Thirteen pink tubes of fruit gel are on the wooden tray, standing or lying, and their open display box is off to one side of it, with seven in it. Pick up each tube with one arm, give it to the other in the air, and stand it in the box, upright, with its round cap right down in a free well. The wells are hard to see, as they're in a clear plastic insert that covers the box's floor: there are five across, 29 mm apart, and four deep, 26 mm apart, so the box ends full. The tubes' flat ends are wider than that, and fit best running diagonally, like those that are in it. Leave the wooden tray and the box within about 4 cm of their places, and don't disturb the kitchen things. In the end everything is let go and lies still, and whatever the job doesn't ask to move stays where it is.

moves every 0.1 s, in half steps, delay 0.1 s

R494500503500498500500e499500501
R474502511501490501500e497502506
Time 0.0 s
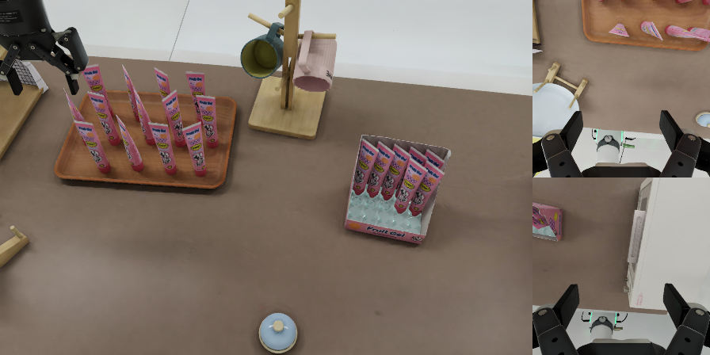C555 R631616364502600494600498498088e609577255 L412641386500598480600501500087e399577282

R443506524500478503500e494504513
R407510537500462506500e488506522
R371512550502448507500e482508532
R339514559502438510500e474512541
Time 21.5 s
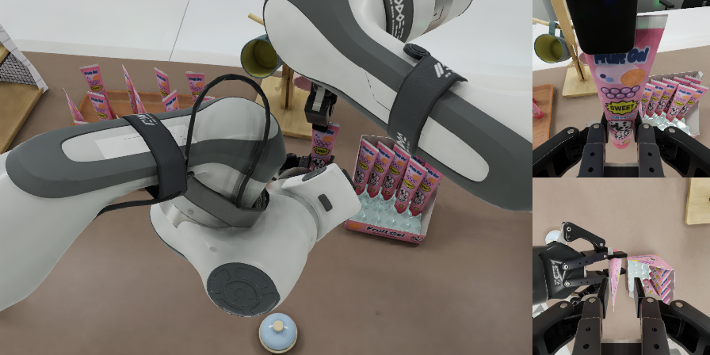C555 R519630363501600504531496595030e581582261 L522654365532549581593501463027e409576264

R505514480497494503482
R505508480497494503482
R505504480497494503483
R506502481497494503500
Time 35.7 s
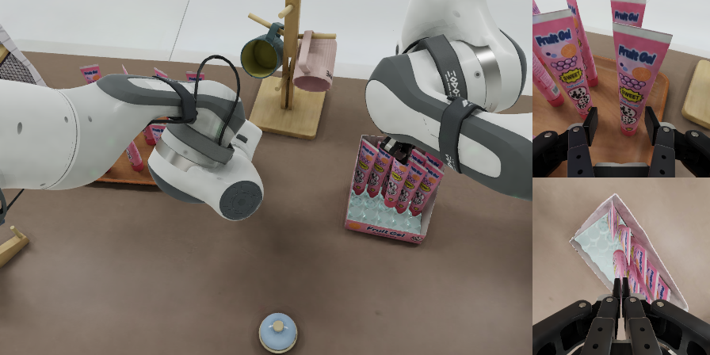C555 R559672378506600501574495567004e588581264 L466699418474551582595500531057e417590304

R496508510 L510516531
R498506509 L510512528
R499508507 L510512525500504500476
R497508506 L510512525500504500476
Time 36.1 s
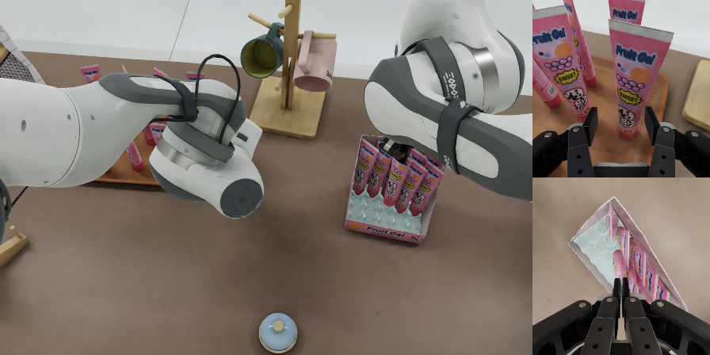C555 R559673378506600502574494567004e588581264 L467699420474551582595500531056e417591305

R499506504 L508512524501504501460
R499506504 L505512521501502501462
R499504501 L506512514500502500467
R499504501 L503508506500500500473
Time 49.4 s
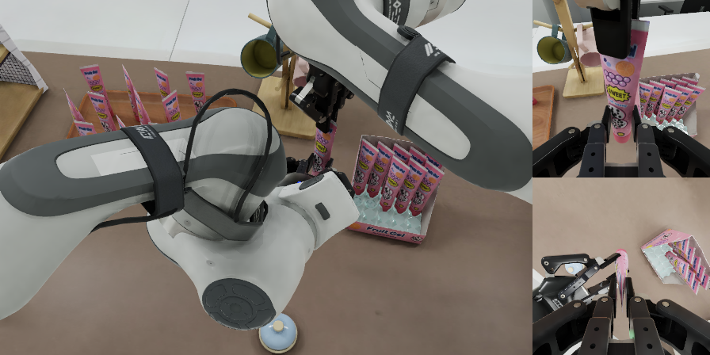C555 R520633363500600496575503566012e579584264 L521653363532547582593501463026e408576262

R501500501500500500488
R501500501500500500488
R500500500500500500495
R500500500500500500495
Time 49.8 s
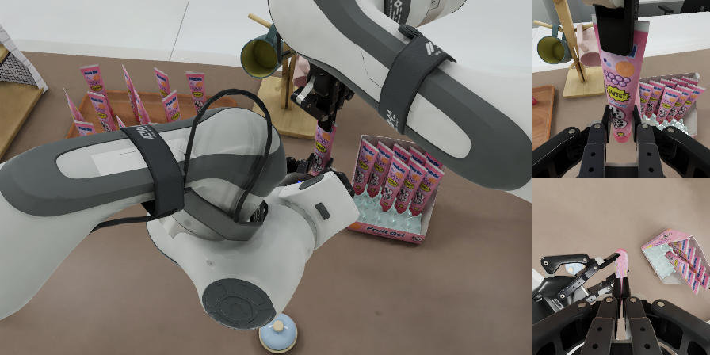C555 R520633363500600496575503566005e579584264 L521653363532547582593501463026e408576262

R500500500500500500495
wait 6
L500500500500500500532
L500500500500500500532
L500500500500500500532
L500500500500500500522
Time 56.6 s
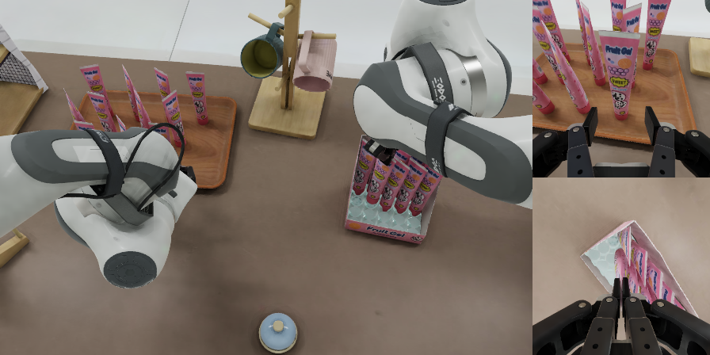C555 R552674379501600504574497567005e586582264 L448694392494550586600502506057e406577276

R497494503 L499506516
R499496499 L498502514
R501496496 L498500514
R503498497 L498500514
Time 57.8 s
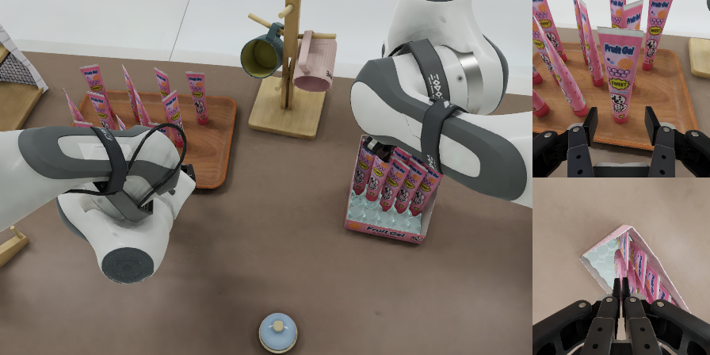C555 R552674380501600504574496567005e585582265 L448696395495550587600500506057e406577279

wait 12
R500502497 L498502511
R500504497 L497508524
R500506497 L497514536
R500508497 L499524543
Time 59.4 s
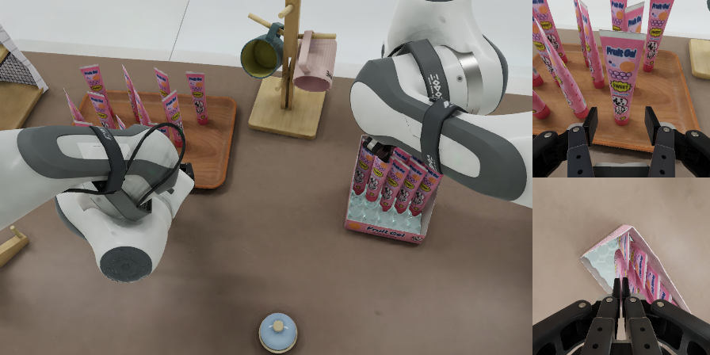C555 R552674380501600504574496567005e585582265 L447695396495549587600500505057e406578279

R500510497 L504534544
R503512497 L506540544
R501512499 L509536535
R501512499 L509532532
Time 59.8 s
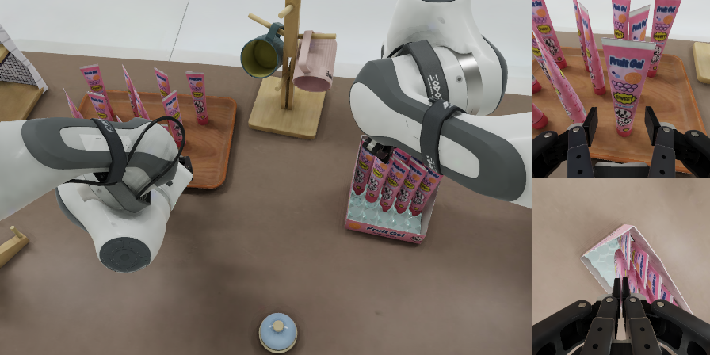C555 R552674380501600504574497567005e585582265 L446696400495549587600500505057e406578282

R500514500 L507528528
R500514500 L508524524
R499516501 L507522519
R500518503 L508520515
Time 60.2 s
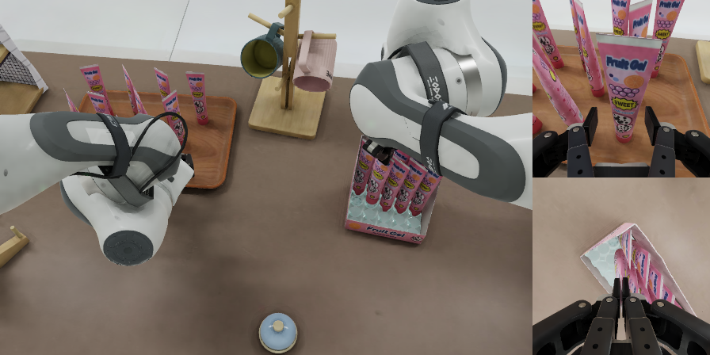C555 R552675379502600503574497567005e585582265 L446698403495549587600500505057e407579286

R500520503 L508518512
R499520504 L508518510497498500476
R500522506 L506516508497498500476
R499520507 L506516508497498500460
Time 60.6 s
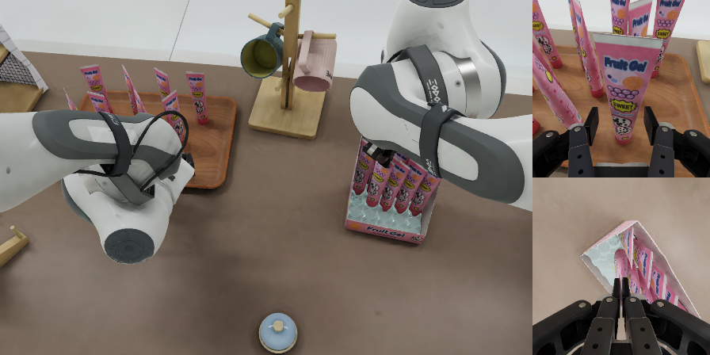C555 R552676378502600502574497567005e585582265 L447699404495549587600500505047e407580287

R499520507 L505512507499498501461
R499516507 L503508503500498500467
R499514507 L501506496500498500472
R499514507 L500506492499498501472
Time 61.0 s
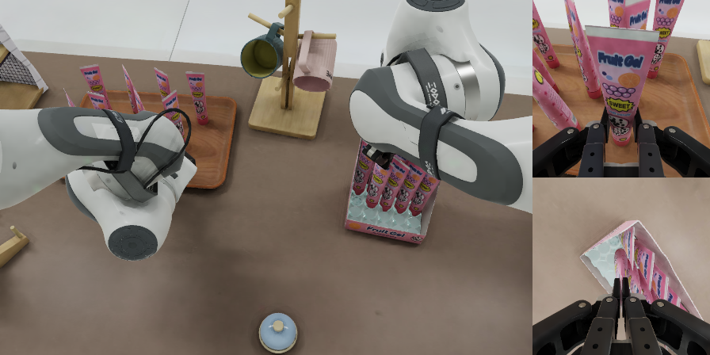C555 R552677378502600503574497567005e585582265 L447700405495550587600500506028e407581289

R499512507 L500506492499498501472
R500512506 L500506492
R499508504 L500506492
R500502503 L500506492
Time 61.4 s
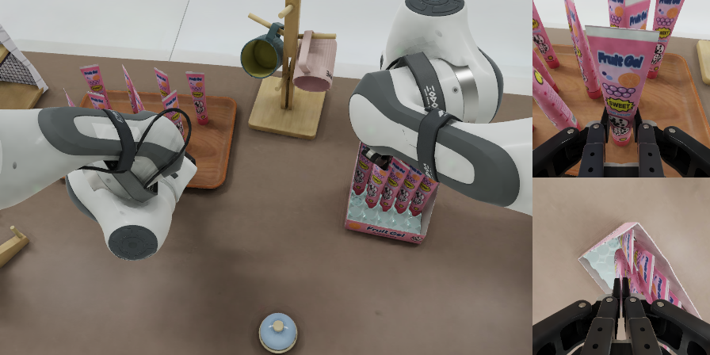C555 R552679379501600504574497567005e585583265 L447700405495550587600500506027e407581289

L500506492
L500506492
L500506492
L500506492
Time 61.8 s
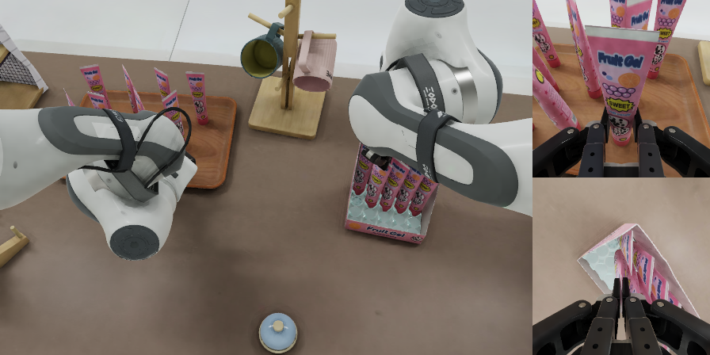C555 R552679379501600504574496567005e585583265 L447700405495550587600499507027e408581289

L500506492
L500506492
L498506493
L498506493
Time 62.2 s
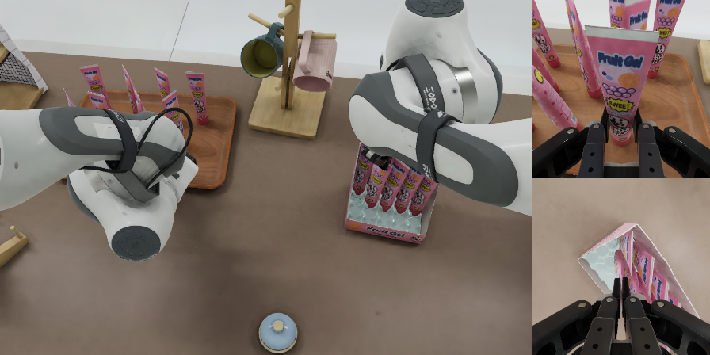C555 R552679379501600504574496567005e585583265 L447700405494549587600500507027e408581289

R500500500500500500514 L498496493
R500500500500500500507 L498488493
R500500500500500500507 L502462486499504499490
L503434479499506499490
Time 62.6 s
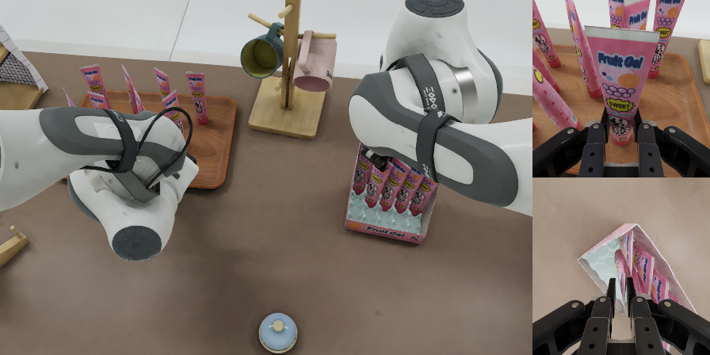C555 R552679379501600504574496567013e585583265 L448700405494550587600501507027e408580289

R500496500 L522414466499510499490
R500492500 L535396459501512499490
R500488500 L542390457506512500490
R500480500 L553398454508512500490
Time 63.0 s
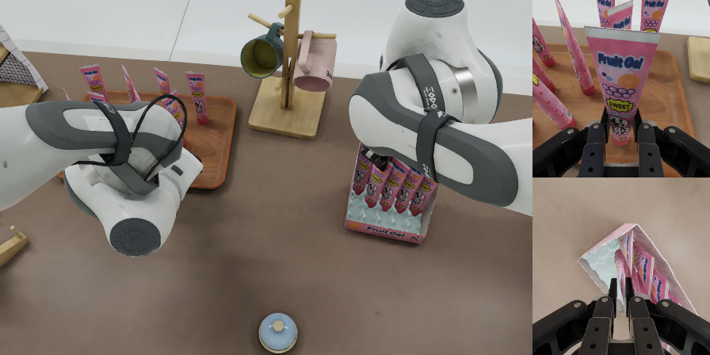C555 R552679379501600504574496567012e585583265 L452695402497554584600500503027e407579284

R500470500 L560408452508512500490
R501462499 L566418451506514500490
R501466496 L549432464506510500490
R502454491497498497500 L549432466506510500490
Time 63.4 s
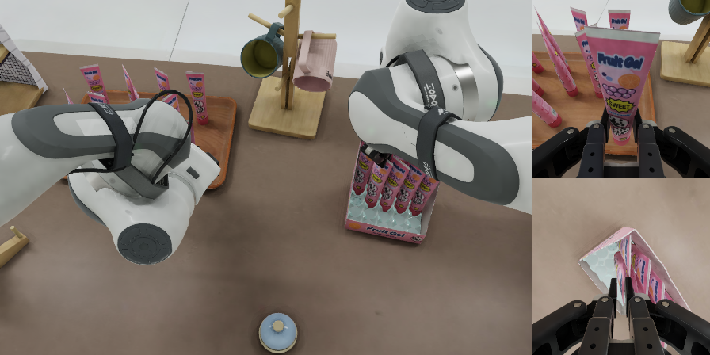C555 R551677380501600505574496567012e585583265 L462688396502553585600500498027e406577277

R502442489 L551432465506510500490
R502430486497496497500 L562428462506512500490
R504438487497496497500 L549430469508510500490
R498428482497492497518 L554426470510510498490
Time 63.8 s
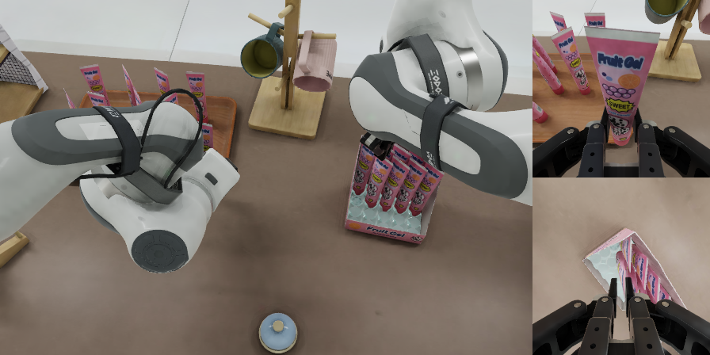C555 R550672380500600504574497568012e585582265 L471685390506554584600501493027e407577274

R492420476497490494518 L557424470508510497490
R483408474497490494518 L565420467507512498490
R486420477497492494505 L554424476510510498490
R486418477498492493500 L558422477510510498490
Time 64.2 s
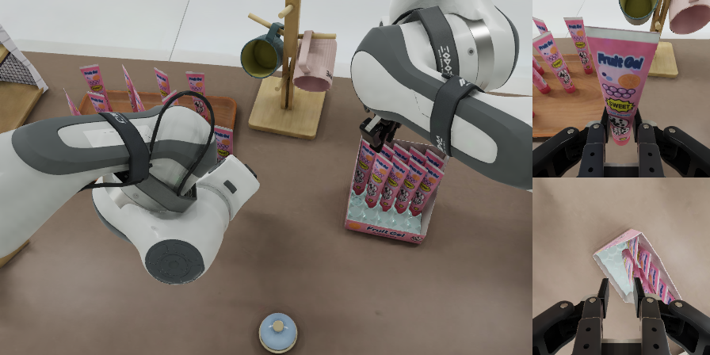C555 R548663379498600503571499570029e587582264 L481681384510555583599500488027e407576271

R487416475498490493500 L563420476510510498490
R482408473500490492500 L571418472510512498490
R489422476500492492500 L557422482510510498490
R487418475500492492500 L558422480510510498490
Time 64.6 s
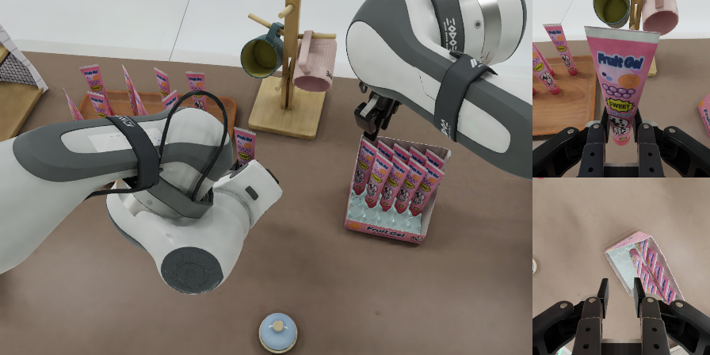C555 R543651376497600502568501574030e587581263 L492676378515555582598500482027e407576269

R489416476500490492500 L561420480510508498490
R485406475500490492500 L571418475510510498490
R489422479500492492500 L557422482511508497490
R485426478500494492500 L561424480511508497490
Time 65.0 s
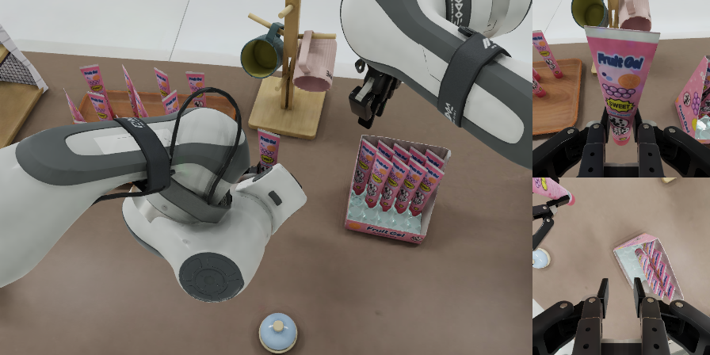C555 R539639373497600501564501577030e587581263 L502671373519555581597500477027e408576268

R479430478500492492500 L563424479511508497490
R472428477500492492500 L574420475510510498490
R477442484500494492500 L561428483510508498490
R465458479500494492500 L553430489510508498490
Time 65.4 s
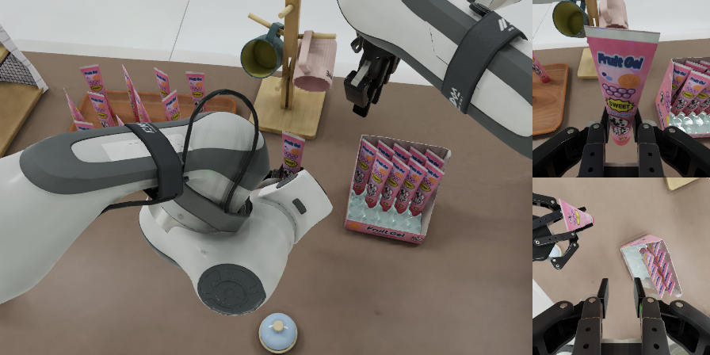C555 R534629370497600501560501580030e586581262 L512666368523554581596500473027e409576267

R458474478500496492500 L542434495508508497490
R455484475498496493500 L538436500508508497490
R458488475498496493500 L535438500507506498490
R465488479498500493500 L533442500506506497490
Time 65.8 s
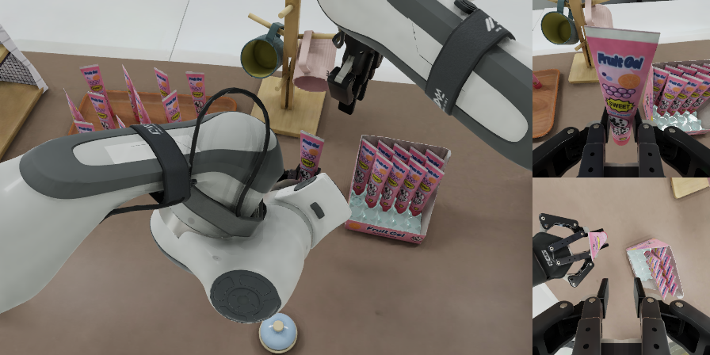C555 R528625367498600501556500583030e583582263 L518662365526553581595500469027e409576266

R481488485500502494500 L526450504506506497490
R484490488498504496500 L517452508507504495490
R487492488498504496500 L513454509506504497490
R488492486498504496500 L513454509506504497490
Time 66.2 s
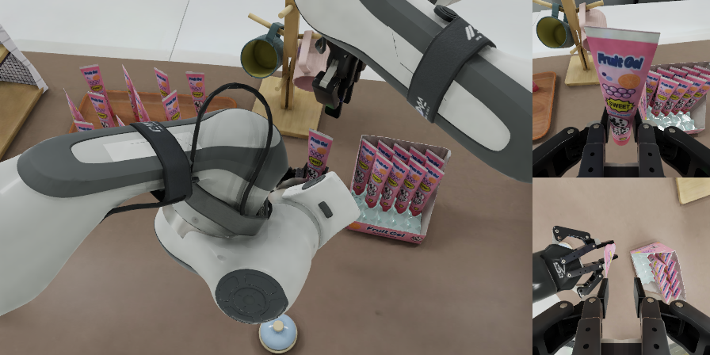C555 R524625365498600501553500585030e582583263 L520660364527553580595500468027e409576266

R487492485498504496500 L513452509506506497490
R484492485498504496500 L512452508507506495490
R484492485498506496500 L510450509507506495490
R489494488500506494500 L508452510507504495490
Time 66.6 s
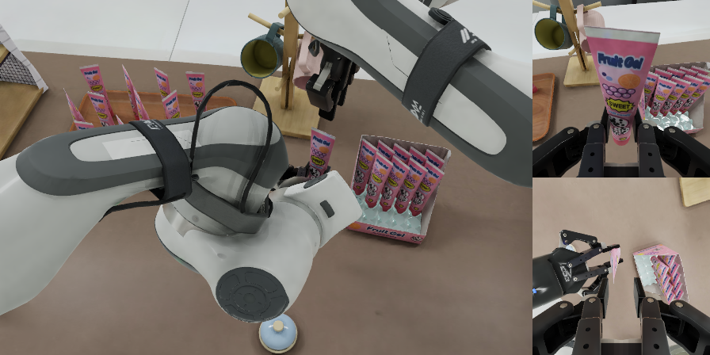C555 R521625363498600500552501585030e581583263 L521659363528553580594501467027e409576266

R494494492500508494500 L506452511507504495490
R498494493500508494500 L506454511507504495490
R501494496500508494500 L505454510507504495490
R503492494500508494500 L505454510507504495490
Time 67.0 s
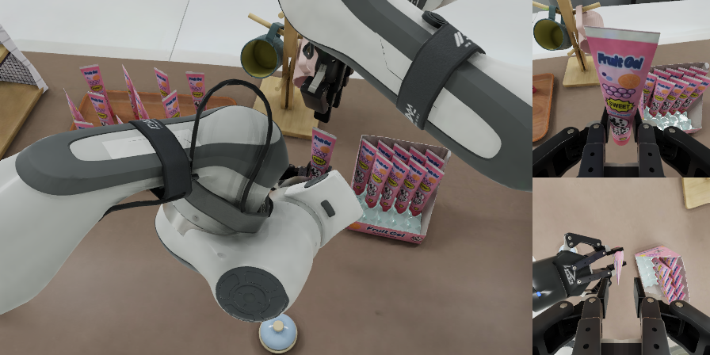C555 R520625363498600500551501586030e581583263 L521659363528553580594500466027e409576266

R503492494500508494500 L503454511507504495490
R503494497500508494500 L501458511506502497490
R503496500501506496500 L496468510
R503498503 L493480505
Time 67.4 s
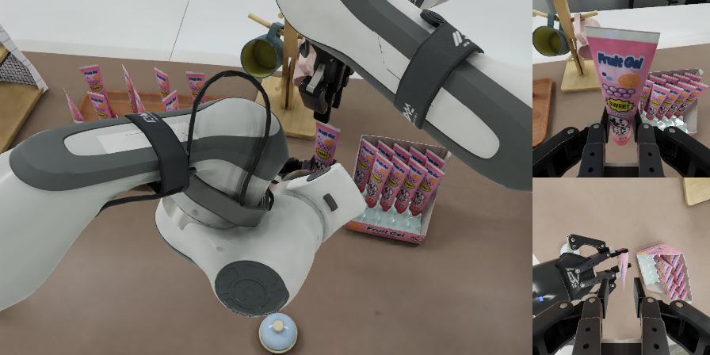C555 R520624362499600500553501585030e580583263 L522655364530551580594500465027e409576266

R506500503 L494492500
R506500503 L494500497
R509500502 L496506496
R507500501 L496508496
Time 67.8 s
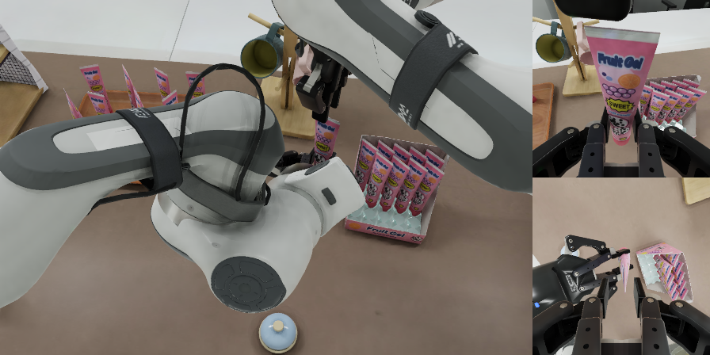C555 R519624362499600500555501584030e579584263 L522652365531550581594499465027e408576265

R507500501 L496508496
L497508497
L497504497
hold
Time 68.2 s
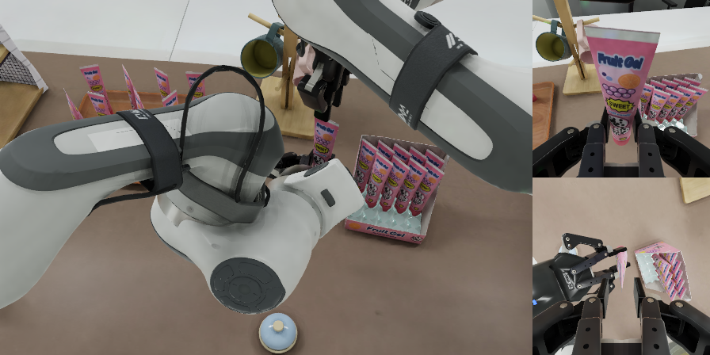C555 R520624362500600500555499584030e579583263 L522653365530551581594500465027e408576265

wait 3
R501506499
R501512499497496500500
R501522499
R500528500497494500500
R500532500497494500500
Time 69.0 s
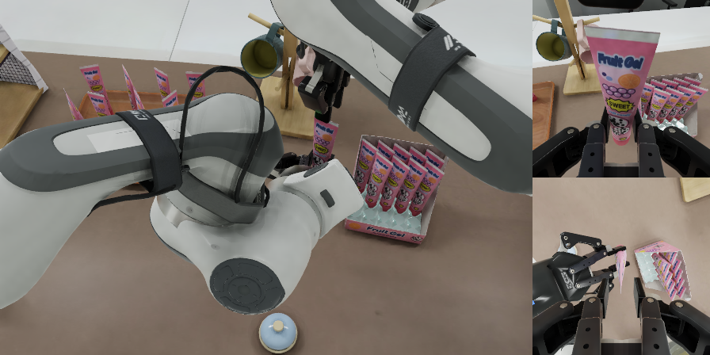C555 R520625362501600500555500584030e579583263 L522653365530550581594500465027e408576264

R499534501499494501500
R497526503500494503500
R497524503500494503500
R497522503501494501500
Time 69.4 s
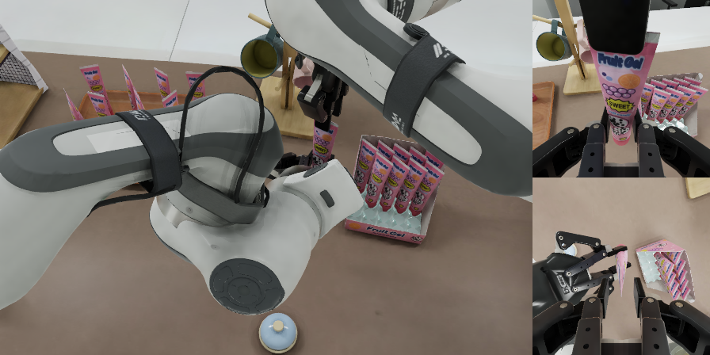C555 R521629362502600498555500584030e579583263 L522653365530550581594500465027e408576264

R497518503503494503500
R499518501502494504500
R499518501502494504500
R501516499502494504500
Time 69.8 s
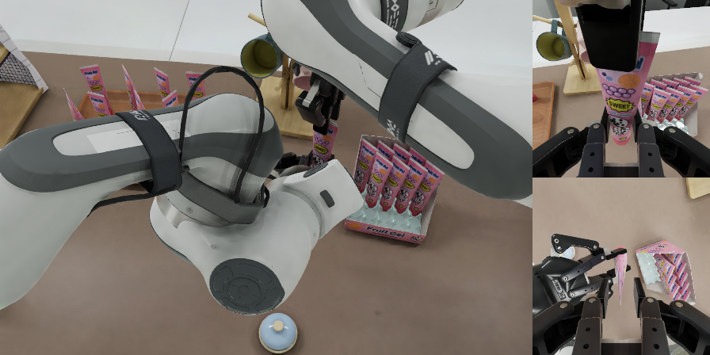C555 R520631362502600499555500584030e579583263 L522653365530550581594500465027e408576264

R501514499502494504500
R501508496502494504482
R501504496500494506482
R501502496500494506483
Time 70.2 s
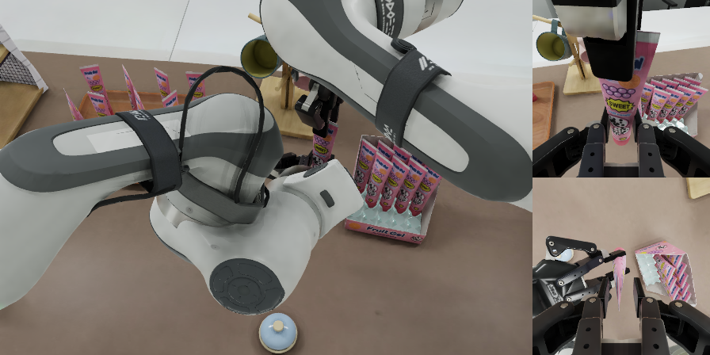C555 R520633363503600499555499584029e579583263 L522653365530550581594500465027e408576264

R501500496500494506500
R501500496500494506500
R500500494499496504500
R500500494
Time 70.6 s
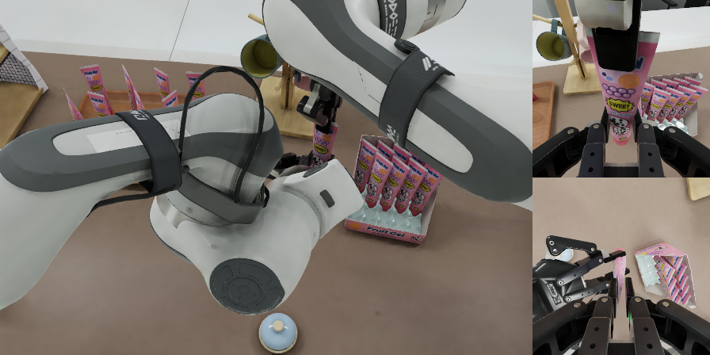C555 R520633363502600499553500585012e580583262 L522653365530551581594500465027e408576264

R498500496
R497502497
R496502499
R494502500
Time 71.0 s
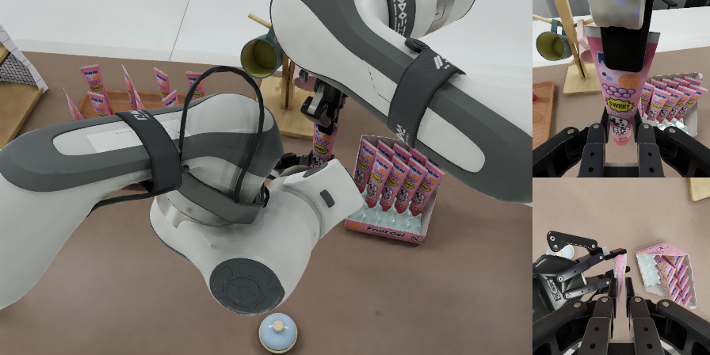C555 R521633362501600499553501585012e581582262 L522653365530551581594500465027e408576264

R494500500500500500488
R496500502500500500488
R497500503500500500488
R499498501500500500494
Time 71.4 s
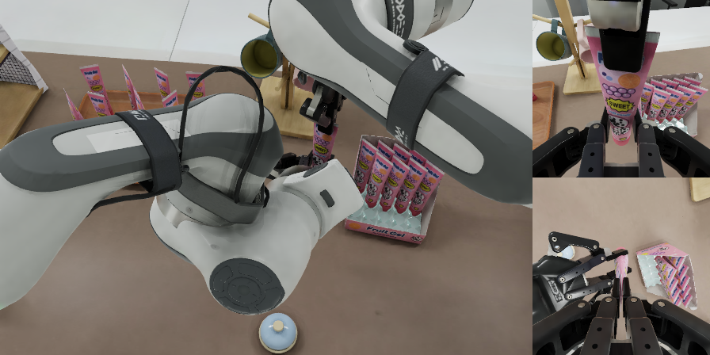C555 R521633362501600499552501585006e581582262 L522653365530551581594500465027e408576264

R499498501500500500494
R499498501500500500495
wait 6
L500500500501500501530
L500500500501500501530
L500500500501500501530
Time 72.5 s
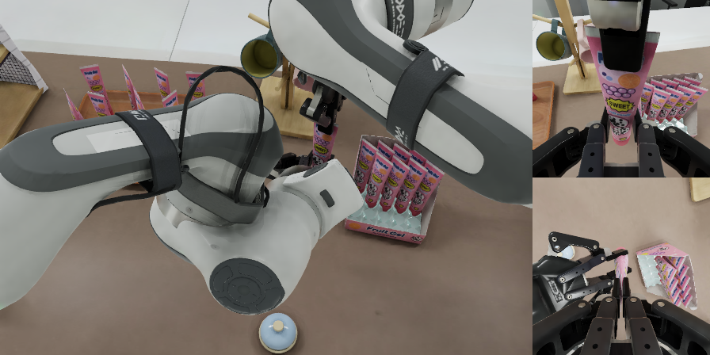C555 R520633362501600499552501585005e581582262 L522653364530551581594500465032e408576264

L500500500501500501521
L499500501501500501507
R503502503 L497500503
L497500503
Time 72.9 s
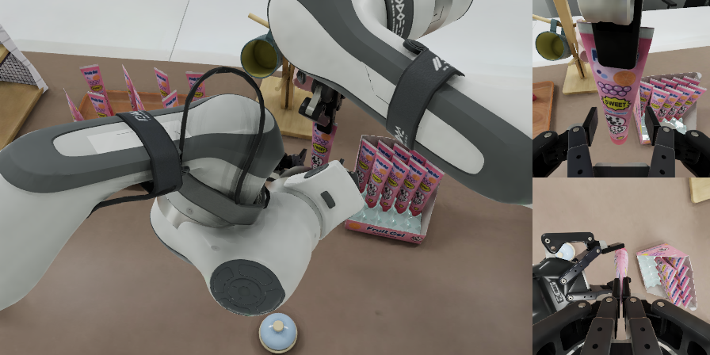C555 R520633362501600499552500585005e581582262 L522653364531551581594500465057e408576264

hold
hold
hold
hold
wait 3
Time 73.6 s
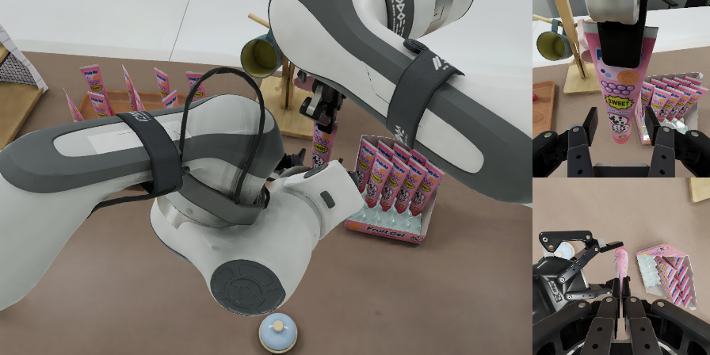C555 R520633362501600499552500585005e581583262 L522653364530551581594500465057e408576264

hold
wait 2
R503498508 L497494492
R505498515 L493488481
R525500528501506501495 L477482469499498499500
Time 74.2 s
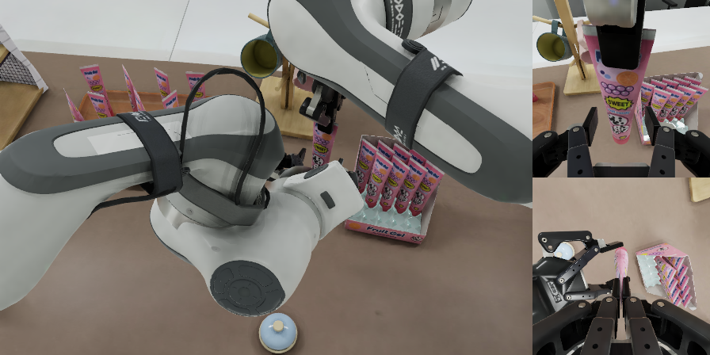C555 R521633362501600499552500585005e581583262 L522653364530550581594501465057e407576264

R546502539503512500495 L461478459
R568504535504520501495 L442494480497490500500
R584504530506528503495 L429510503497486500500
R592506521507532504495 L425524526496484499500
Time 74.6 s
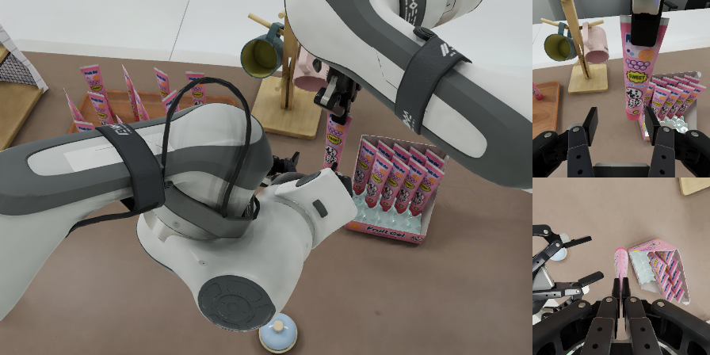C555 R527633367502600499557500582005e582583263 L517651361529549582594501466057e405576259

R590514508507534504495 L426538543494482497500
R586518497509532502495 L426544555493482496500
R584522490509530502495 L428546559494482495500
R563520487509524502495 L448536545495486493500
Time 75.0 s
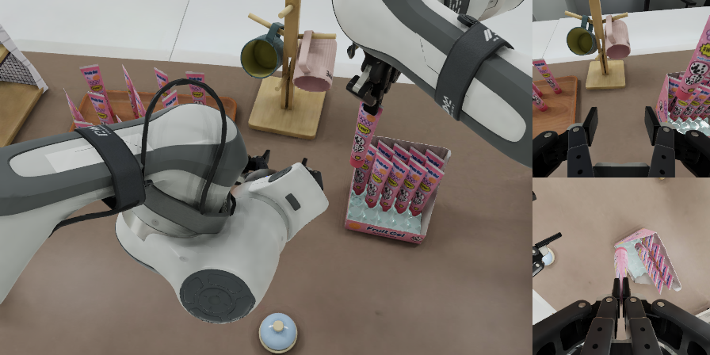C555 R539634372501600502568498573005e586581262 L506655367521550584596503474057e403575257

R546538485506516503495 L453540543495486493500
R531554487504512501495 L454544548495486493500
R525570490506510500495 L446550556497484494500
R519560491504510498495 L458546549494486495500
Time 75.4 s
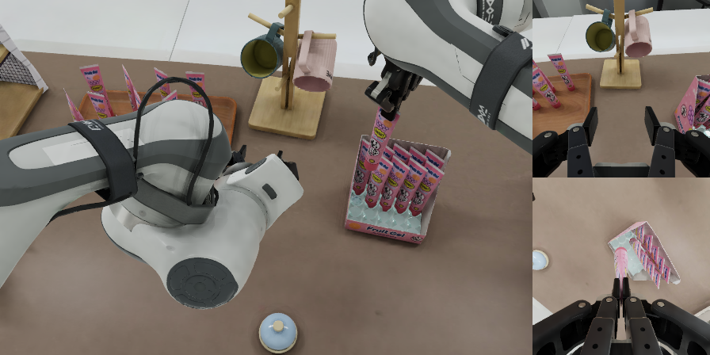C555 R545638372499600503573498568005e591579260 L497659373516550585598503481057e403575258

R517564491504508498495 L459550552494486495500
R512566489506506500495 L456552555494486495500
R511574494506504500495 L449556562496484496500
R511562491506504500495 L460550550494486495500
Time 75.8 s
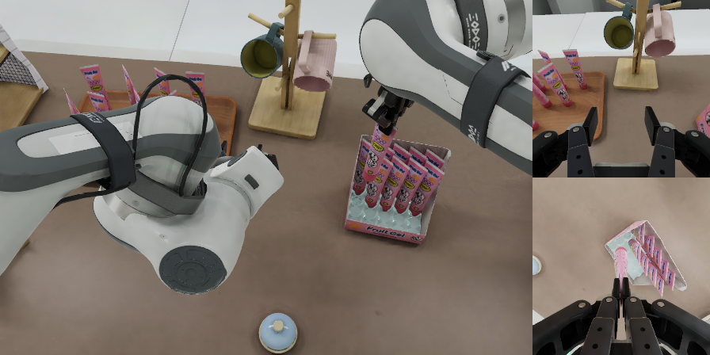C555 R546648373500600503574498567005e591579260 L488664379510550586599503487057e404575261

R509564490 L460552553494486495500
R508566491 L457552556497484494500
R507572495 L448556563497484494500
R505560494 L463550553497486494500
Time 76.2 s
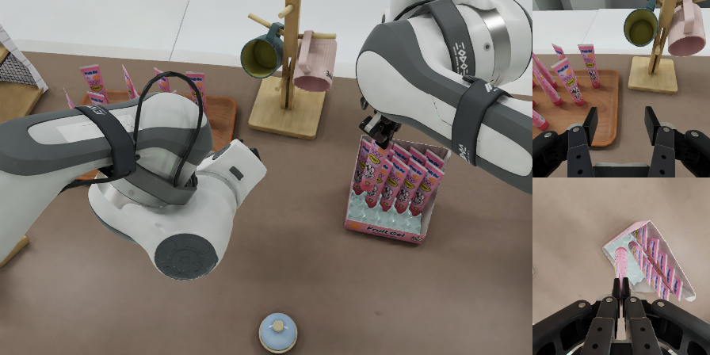C555 R547657373500600504574498567005e591579260 L480669386504550587600503494057e405576265

R504554498 L460552556495486493500
R501550501 L459552560497486494500
R500550506 L452554567498484493500
R500542506 L465548560497486494500
